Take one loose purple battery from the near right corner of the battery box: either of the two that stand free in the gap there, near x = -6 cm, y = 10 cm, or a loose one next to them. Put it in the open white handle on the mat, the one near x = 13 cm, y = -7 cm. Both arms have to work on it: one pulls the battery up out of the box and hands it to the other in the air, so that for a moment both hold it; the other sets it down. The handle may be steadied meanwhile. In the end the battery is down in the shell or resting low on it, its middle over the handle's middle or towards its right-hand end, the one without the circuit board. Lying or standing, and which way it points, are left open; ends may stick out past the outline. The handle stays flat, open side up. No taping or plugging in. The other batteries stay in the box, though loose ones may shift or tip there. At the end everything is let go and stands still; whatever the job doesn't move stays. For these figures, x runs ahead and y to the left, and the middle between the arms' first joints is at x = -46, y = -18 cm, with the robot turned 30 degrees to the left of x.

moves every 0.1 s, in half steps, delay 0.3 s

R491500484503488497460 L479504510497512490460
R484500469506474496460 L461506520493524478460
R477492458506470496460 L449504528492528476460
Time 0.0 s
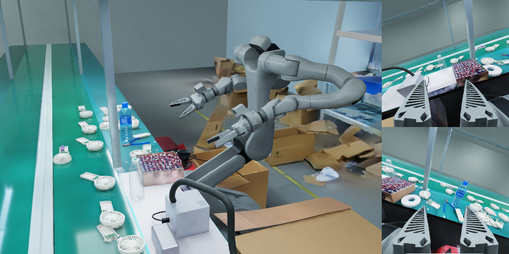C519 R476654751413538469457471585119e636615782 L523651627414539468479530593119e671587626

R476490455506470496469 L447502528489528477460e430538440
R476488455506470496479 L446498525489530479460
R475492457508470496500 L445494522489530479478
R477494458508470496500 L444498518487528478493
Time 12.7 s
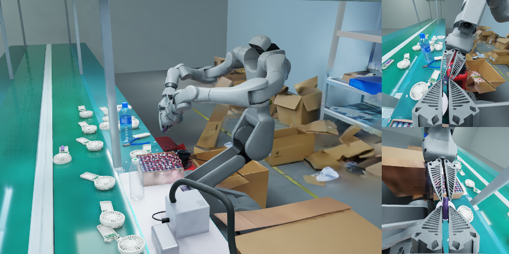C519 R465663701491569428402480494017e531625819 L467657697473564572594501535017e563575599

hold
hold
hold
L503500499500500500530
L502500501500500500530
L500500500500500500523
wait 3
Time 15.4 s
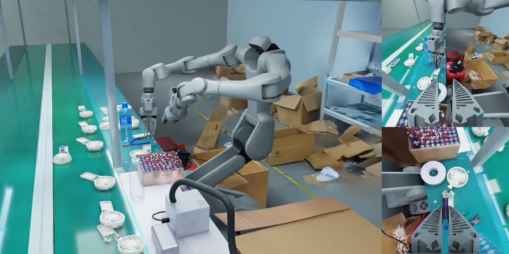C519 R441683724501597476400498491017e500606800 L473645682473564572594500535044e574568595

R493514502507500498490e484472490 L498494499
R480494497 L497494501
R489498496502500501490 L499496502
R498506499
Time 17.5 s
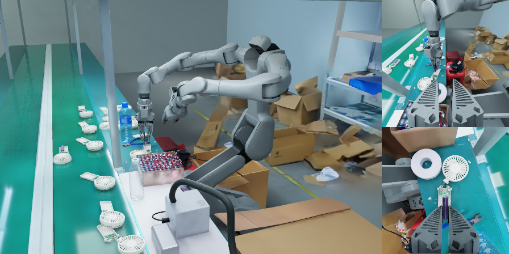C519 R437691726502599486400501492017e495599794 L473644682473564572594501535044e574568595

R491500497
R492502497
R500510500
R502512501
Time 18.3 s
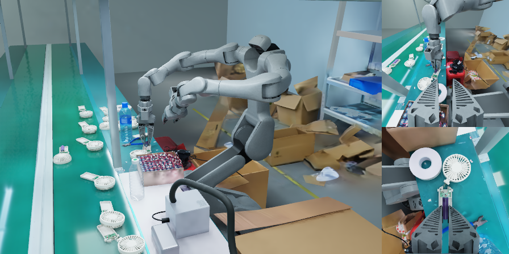C519 R438694725502599486400501493017e494598794 L473644682473564572594501535044e574568595

R490496505505500504490
R495498507
R496504505516502502490
R496508505526502503490
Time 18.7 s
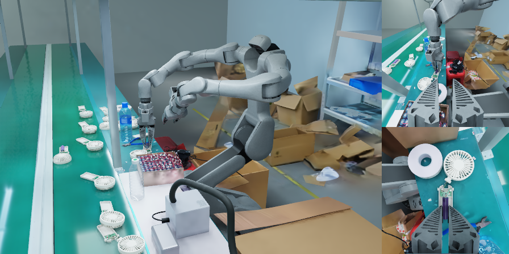C519 R439696725503599487400502493017e494598793 L473644682473564572594501535044e574568595

R495500492518500502490
R495496492506500502514
R494496500e496488499
R494498504e497490501
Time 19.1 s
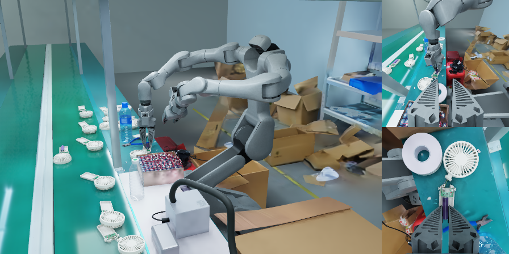C519 R439698727502600498400502493017e492597787 L473644682473564572594501535044e574568595

R497498503500500500496
hold
hold
hold
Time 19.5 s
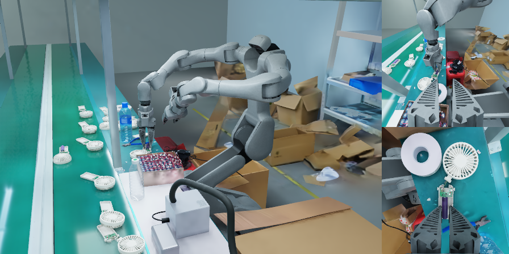C519 R439697726502600500400502493023e491595784 L473644682473564572594501535044e574568595

hold
hold
hold
hold
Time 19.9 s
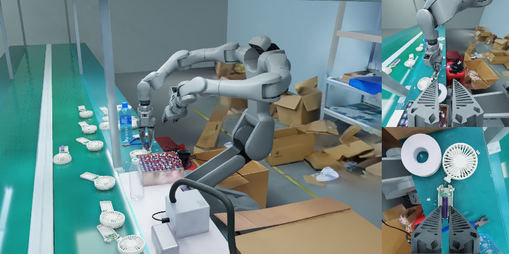C519 R438697726501600500400501493020e491595784 L473644682473564572594501535044e574568595

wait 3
R498484499
R498468499
R501444498
R501430503
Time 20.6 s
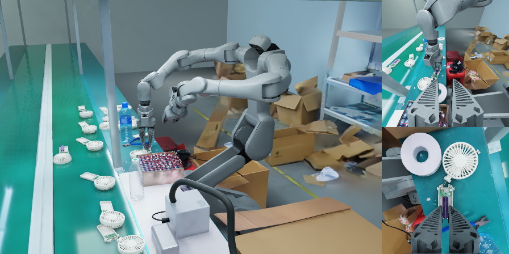C519 R438697726502600500400502493020e491595785 L473644682473564572594501535044e574568595

R501418503
R503414503e491432514
R505424504501502503530e493432512
R494424500500502506530
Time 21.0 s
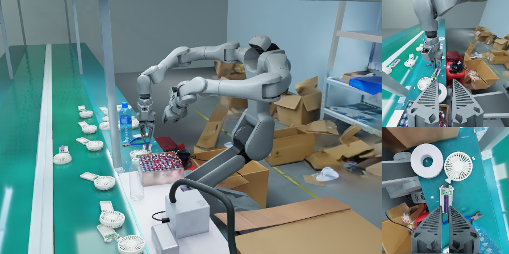C519 R439687726502600499400502493020e490589786 L473644682473564572594501535044e574568595

R497456501499500504516
R499484502
R501498503
hold
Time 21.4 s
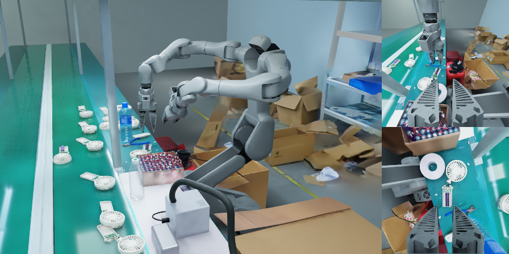C519 R441673727501600500400501493047e489579788 L473644682473564572594501535044e574568595

hold
hold
hold
hold
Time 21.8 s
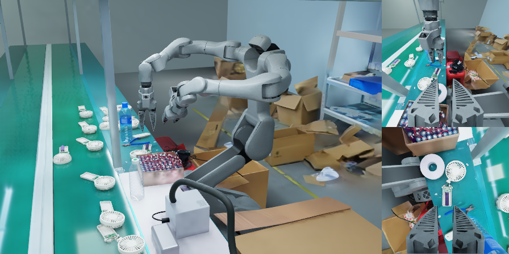C519 R440672727501600499400501493048e489578789 L473644682473564572594501535044e574568595

hold
hold
hold
hold
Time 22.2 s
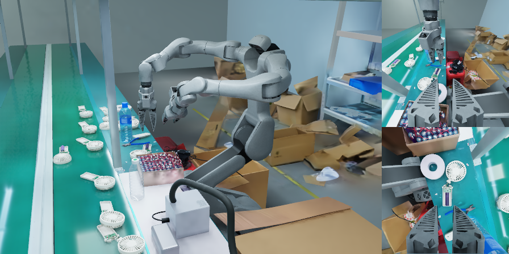C519 R441672727501600499400501493048e489578789 L473644682473564572594501535044e574568595

hold
hold
hold
hold
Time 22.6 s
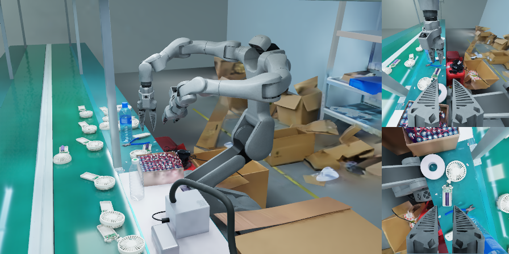C519 R441672727501600499400501493048e489578789 L473644682473564572594501535044e574568595

done
